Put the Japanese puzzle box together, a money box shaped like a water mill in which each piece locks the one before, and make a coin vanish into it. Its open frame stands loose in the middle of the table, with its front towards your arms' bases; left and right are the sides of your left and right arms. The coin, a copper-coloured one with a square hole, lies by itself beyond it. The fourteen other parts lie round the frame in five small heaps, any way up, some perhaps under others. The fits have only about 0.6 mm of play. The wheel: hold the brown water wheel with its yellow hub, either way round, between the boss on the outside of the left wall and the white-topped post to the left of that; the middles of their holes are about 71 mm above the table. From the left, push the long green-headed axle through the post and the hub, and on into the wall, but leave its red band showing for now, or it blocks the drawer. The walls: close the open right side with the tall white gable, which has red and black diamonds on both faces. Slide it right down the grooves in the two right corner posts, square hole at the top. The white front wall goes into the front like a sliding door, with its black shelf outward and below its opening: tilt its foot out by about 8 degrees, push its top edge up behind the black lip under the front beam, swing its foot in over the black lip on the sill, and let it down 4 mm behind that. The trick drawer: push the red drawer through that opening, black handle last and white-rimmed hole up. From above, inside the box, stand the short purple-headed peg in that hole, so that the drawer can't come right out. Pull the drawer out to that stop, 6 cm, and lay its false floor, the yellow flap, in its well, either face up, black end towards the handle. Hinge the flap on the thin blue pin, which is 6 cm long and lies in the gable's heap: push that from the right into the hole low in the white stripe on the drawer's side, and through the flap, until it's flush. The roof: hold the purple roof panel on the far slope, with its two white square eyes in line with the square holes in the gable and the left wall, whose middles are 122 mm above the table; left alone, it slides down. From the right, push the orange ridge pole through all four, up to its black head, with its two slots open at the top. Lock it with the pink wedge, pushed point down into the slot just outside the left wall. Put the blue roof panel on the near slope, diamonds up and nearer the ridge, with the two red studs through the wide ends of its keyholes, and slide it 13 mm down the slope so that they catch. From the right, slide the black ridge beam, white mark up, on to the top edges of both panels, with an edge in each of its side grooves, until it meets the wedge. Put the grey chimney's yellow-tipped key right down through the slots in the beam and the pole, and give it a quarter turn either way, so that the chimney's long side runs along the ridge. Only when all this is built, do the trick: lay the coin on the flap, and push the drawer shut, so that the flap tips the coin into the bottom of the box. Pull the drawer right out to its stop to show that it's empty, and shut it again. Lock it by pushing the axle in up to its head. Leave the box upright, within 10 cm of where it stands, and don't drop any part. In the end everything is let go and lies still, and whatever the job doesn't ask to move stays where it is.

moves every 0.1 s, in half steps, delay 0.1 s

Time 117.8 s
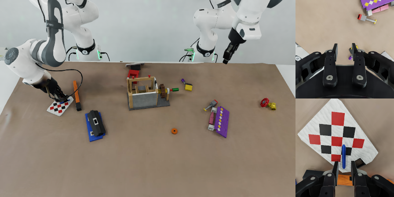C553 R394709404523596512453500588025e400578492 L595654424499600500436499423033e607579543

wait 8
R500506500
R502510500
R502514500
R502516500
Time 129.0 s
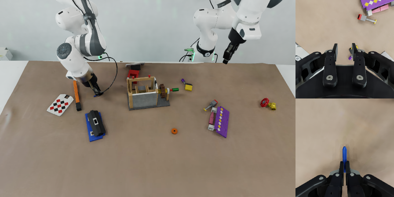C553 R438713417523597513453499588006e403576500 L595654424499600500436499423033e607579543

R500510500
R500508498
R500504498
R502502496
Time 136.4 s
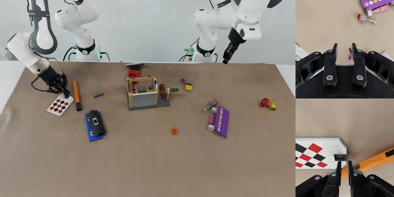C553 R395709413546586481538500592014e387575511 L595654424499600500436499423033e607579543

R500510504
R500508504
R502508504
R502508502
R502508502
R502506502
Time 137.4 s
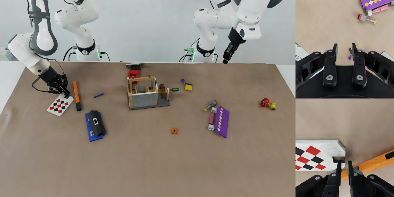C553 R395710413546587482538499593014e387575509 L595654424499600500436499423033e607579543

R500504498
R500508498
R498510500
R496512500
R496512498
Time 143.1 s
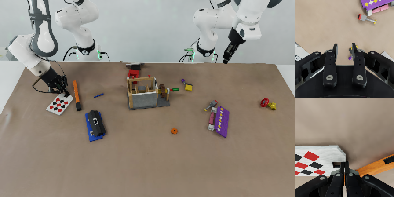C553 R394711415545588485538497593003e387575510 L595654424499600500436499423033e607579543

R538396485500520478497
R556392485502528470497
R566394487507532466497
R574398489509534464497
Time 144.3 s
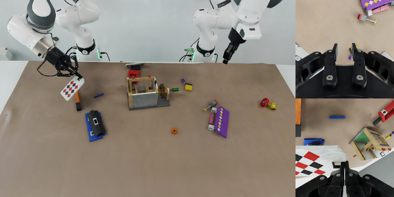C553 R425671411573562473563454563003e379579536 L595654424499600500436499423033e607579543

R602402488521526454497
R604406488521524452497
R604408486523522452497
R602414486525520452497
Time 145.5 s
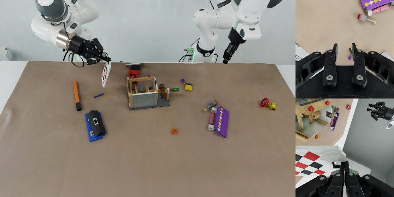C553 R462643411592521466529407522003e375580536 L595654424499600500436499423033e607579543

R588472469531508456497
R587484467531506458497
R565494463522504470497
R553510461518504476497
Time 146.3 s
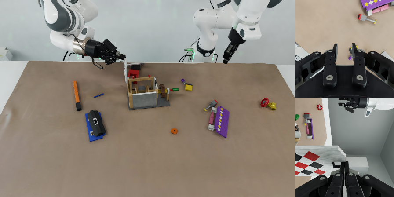C553 R477642411594501466501400500003e379577526 L595654424499600500436499423033e607579543

R519518462
R517514464
R515516464496504498497
R515516466494504498497
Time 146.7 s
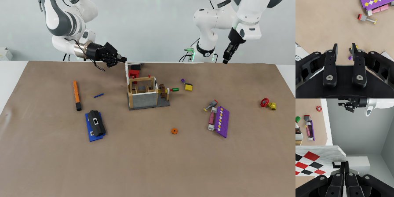C553 R477645411594501466500400497003e381576523 L595654424499600500436499423033e607579543

R515514466494504498497
R515510466494504500497
R514506468494504500497
R514500468494504500497
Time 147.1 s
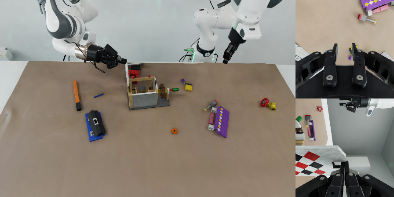C553 R477647411594501467500400498003e382576522 L595654424499600500436499423033e607579543

R514498468494504498497
R514498468496504498497
R512502470
R510504476
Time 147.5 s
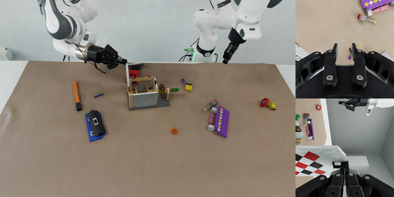C553 R478646409594499465499400499003e383576520 L595654424499600500436499423033e607579543

R506504484
R502502492
hold
R496496504
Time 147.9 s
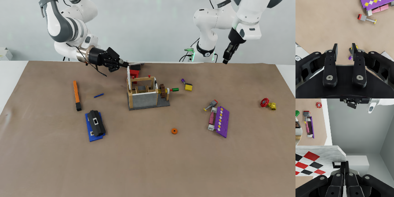C553 R480648406594500465500400500003e385575517 L595654424499600500436499423033e607579543

R496494506
R496494506
R496494506
R496494506
R496494506
R496494506
R496494506
R496494506
R496496506
R496498506
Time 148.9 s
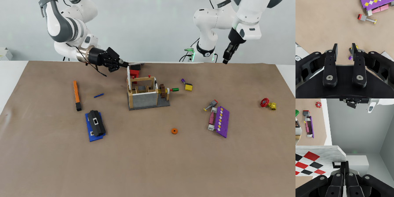C553 R480647406594499465499400500003e385575517 L595654424499600500436499423033e607579543

R498502506
R498502506
R498502504
hold
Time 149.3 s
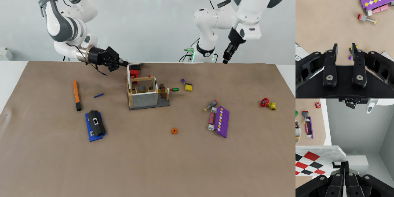C553 R479647407594499465499400500003e384575518 L595654424499600500436499423033e607579543

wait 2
R498502498
R500508498
R502514498
R504512498
R504510498
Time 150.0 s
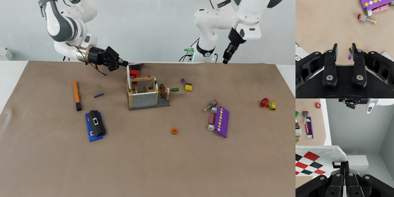C553 R479647407594499465499400499003e384575518 L595654424499600500436499423033e607579543

R504508496
R504508496
R504506496
R504506494
R504506494
R504506496
R504508496
R504508496
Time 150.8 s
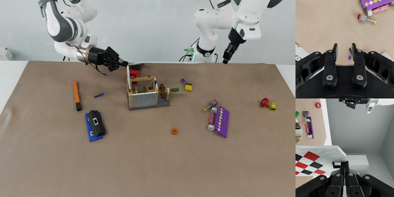C553 R479647407594499465499400499003e384575518 L595654424499600500436499423033e607579543

R504508496
R504506496
R504502498
R504498498
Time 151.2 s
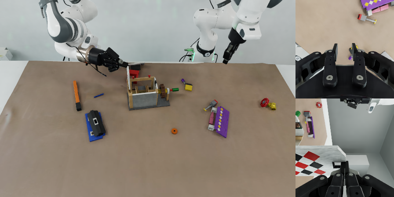C553 R479649407594500465500400499003e385575518 L595654424499600500436499423033e607579543

R502496496
R502496496
R502496496
R500498496
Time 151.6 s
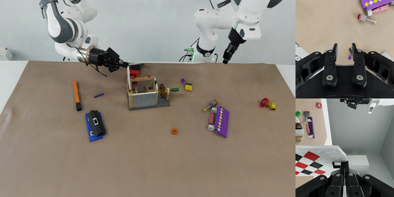C553 R479648407594499465499400500003e385575517 L595654424499600500436499423033e607579543

R500498496
hold
R500506498
R502510500
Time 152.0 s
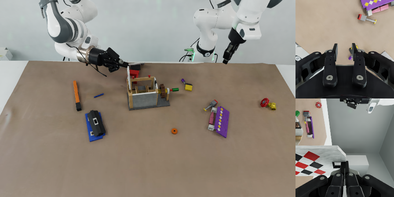C553 R479648407594499465499400500003e385575517 L595654424499600500436499423033e607579543

R500510500
R500508500
hold
hold
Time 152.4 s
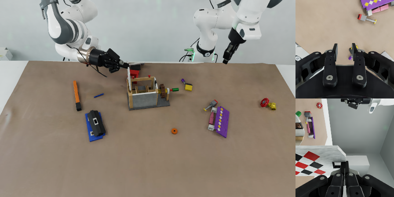C553 R480650407594500465500400499003e386575516 L595654424499600500436499423033e607579543

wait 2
R498502500
R498508500
R498508500
R498508502
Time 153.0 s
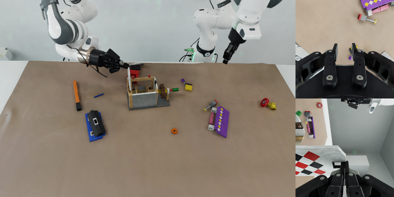C553 R480650407594500465499400500003e386575516 L595654424499600500436499423033e607579543

R496506502
R496504502
R496502502
R496502502
R496502502
R496502502
R496502502
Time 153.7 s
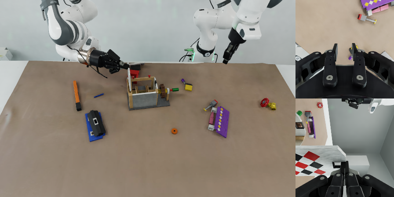C553 R480650406594500465500400500003e387575516 L595654424499600500436499423033e607579543

hold
R500502504
R500502504
R500502504
hold
R500504502
R500506502
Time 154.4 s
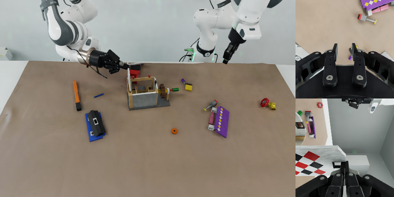C553 R480651407594500465499400500003e387575515 L595654424499600500436499423033e607579543

R500510502
R500514500
R500518500
R500520498
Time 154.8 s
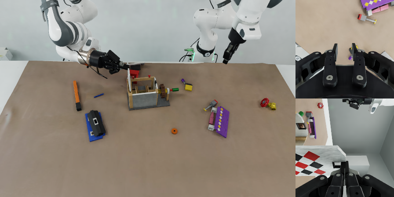C553 R480652407594499465499400500003e387575515 L595654424499600500436499423033e607579543

R500520498
R500520496
R502522498
R502522498
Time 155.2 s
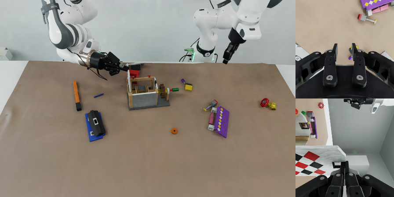C553 R479655407594499465499400500003e389575513 L595654424499600500436499423033e607579543

R502524500
R502526500
R502522500
R502522500
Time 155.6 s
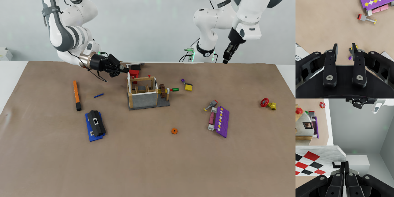C553 R479658407594499465499400500003e391575511 L595654424499600500436499423033e607579543

R502522500
R502520500
R502520500
R502522500
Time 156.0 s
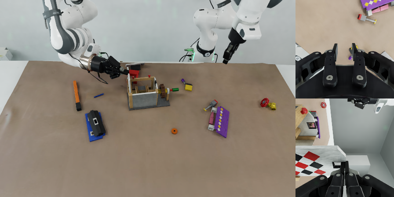C553 R479660407594499465499400500003e393575509 L595654424499600500436499423033e607579543

R502520500
R502520500
R502522500
R502520500
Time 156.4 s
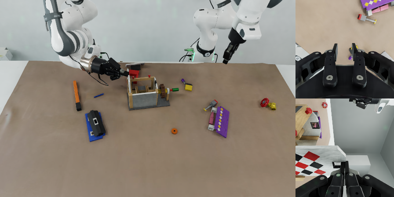C553 R479663407594499465499400500003e394575507 L595654424499600500436499423033e607579543

R502522500
R502522500
R502520500
R502522500
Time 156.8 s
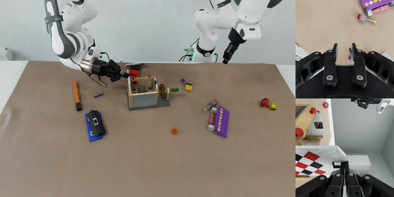C553 R479666407594499465499400500003e396575505 L595654424499600500436499423033e607579543

R502522500
R502520500
R502522500
R502522500
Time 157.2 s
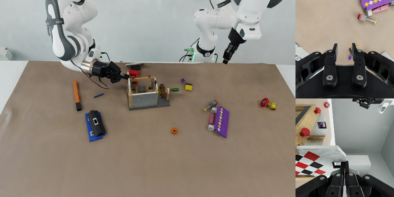C553 R479668407594499465499400500003e398575503 L595654424499600500436499423033e607579543

R502522500
R502522500
R502524500
R502524500
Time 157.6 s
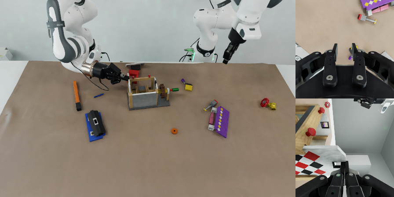C553 R479670407594499465499400500003e400576501 L595654424499600500436499423033e607579543

R502526500
R502530500
R502532500
R502534500
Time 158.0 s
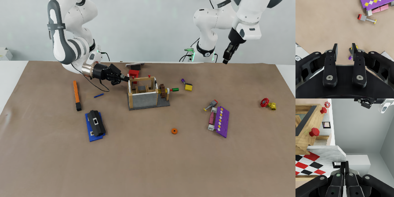C553 R479672407593498464498400501003e402576499 L595654424499600500436499423033e607579543

R502536500
R502538500
R502540500
R502542500
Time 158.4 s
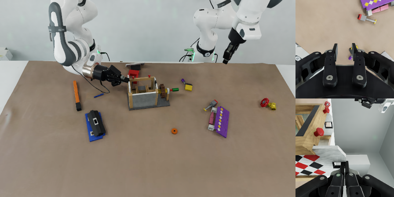C553 R479674407593497464497400501003e404577498 L595654424499600500436499423033e607579543

R502540500
R502542500502498506497
R502544500502498506497
R502546500502498506497
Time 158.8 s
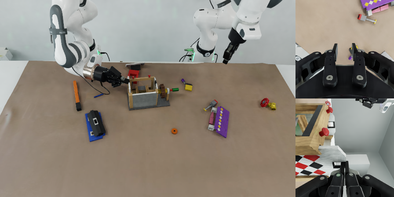C553 R479675407593496464496400501003e406577496 L595654424499600500436499423033e607579543

R502548500502498508497
R502552500504498508497
R502552500504498508497
R502548500504498508497
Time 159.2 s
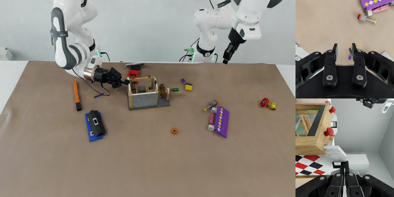C553 R479677407593495464496400502003e408578494 L595654424499600500436499423033e607579543

R500500500500500500497
R500500500
hold
hold
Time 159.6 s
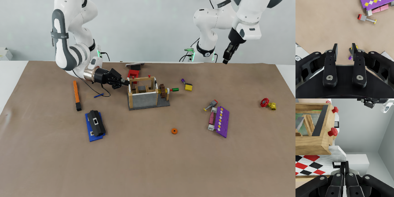C553 R479678407593495464496400502003e409579493 L595654424499600500436499423033e607579543

R504500500502500502497
R508500500502498504497
R508504500
R508510500
R508514500
R508518500
R508522500
R508526500
R504530500
R502532500504498506497
R502532500504498506497
R502532500504498506497
R502532500504498506497
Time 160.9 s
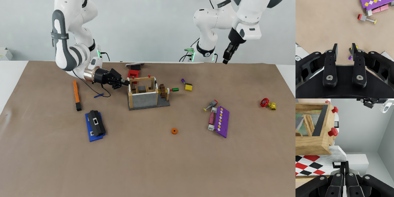C553 R479678407593494464495400502003e409579492 L595654424499600500436499423033e607579543

R502532500504498506497
R502532500504498506497
R502532500504498506497
R502532500504498506497
R502532500504498508497
R502516500502500504497
R500498500500500500497
R500498500500500500514
R500498500500500500511
R500498500500500500511
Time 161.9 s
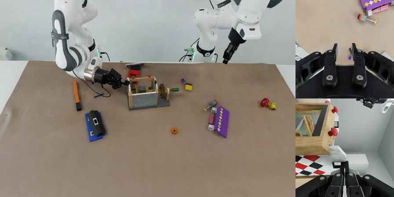C553 R479678407593494464495400502015e409579492 L595654424499600500436499423033e607579543

hold
R506498504
R506498504
R504498502
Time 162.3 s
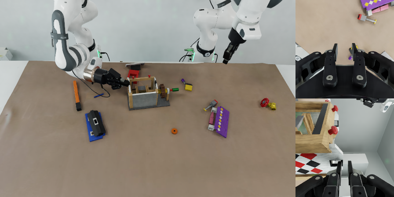C553 R479678407593494463495400502014e409579492 L595654424499600500436499423033e607579543

hold
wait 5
R486482506
R470466512
R460454523498494506500
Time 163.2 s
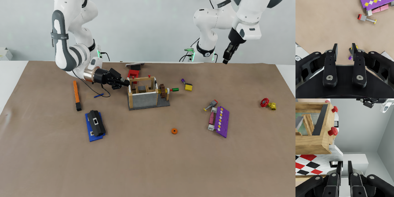C553 R479678406593494464495400503014e407578493 L595654424499600500436499423033e607579543

R453448537494490510500
R461454549488482518500
R475464560484476526500
R487480566480472530500
